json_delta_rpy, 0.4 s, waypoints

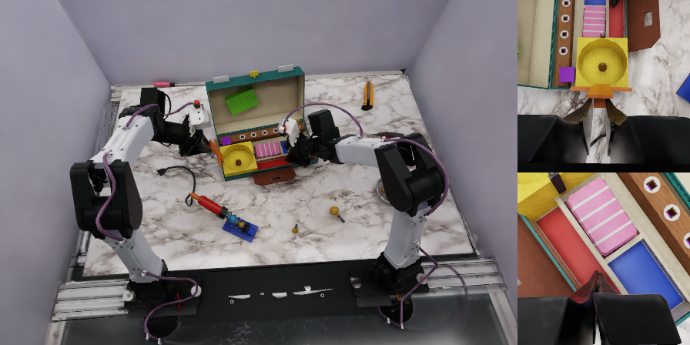R 396 -71 25, 34 69 -64, 91 -42 2, 0. L 382 176 136, 15 -83 -54, -99 -17 0, 14. Camera -127 40 890, 48 -1 -88, -5 -100 -2

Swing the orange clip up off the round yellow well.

{"right": {"position": {"x": -10.5, "y": -9.5, "z": 40.0}, "rotation": {"roll": -1.7, "pitch": 1.9, "yaw": -0.4}}, "left": {"position": {"x": -2.0, "y": 0.1, "z": 0.0}, "rotation": {"roll": -0.2, "pitch": 0.6, "yaw": -0.4}, "grip": 0.32}}
